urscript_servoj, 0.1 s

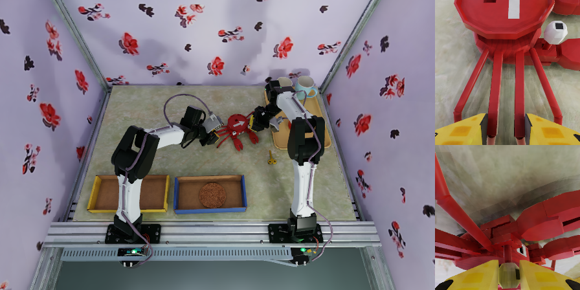R joints 7 132 112 -65 -29 103, 454 -168 61, 2 48 -87, -100 8 2, 16. L joints -28 119 74 -2 24 26, 421 -1 44, 36 -65 -67, -89 -45 -3, 28. Camera -174 2 949, 51 -1 -86, -1 -100 1
servoj([0.1181, 2.3077, 1.9538, -1.1306, -0.4983, 1.7937]) # right
rq_move(212) # right
servoj([-0.4972, 2.0743, 1.2839, -0.0319, 0.4120, 0.4527]) # left
rq_move(177) # left

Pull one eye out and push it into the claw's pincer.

servoj([0.1178, 2.3124, 1.9618, -1.1341, -0.4983, 1.7934]) # right
rq_move(227) # right
servoj([-0.4958, 2.0846, 1.2865, -0.0835, 0.3964, 0.4442]) # left
rq_move(206) # left
